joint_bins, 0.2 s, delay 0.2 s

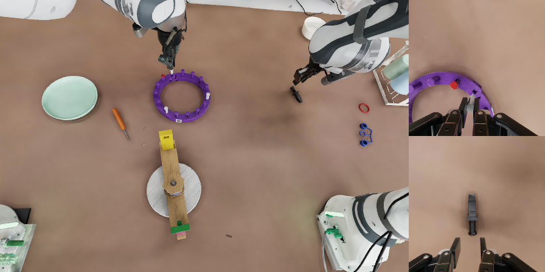R joints 46 15 -35 -140 26 157 145, 507 -457 66, 9 3 -100, -40 92 0, 32. L joints -46 46 5 -79 -5 123 -107, 540 44 84, -2 1 -100, 93 -37 -2, 13. Camera -3 7 706, 38 -11 -92, -4 -99 10

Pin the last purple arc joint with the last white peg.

128 128 128 128 128 128 128 91 128 129 128 128 128 129 128 0
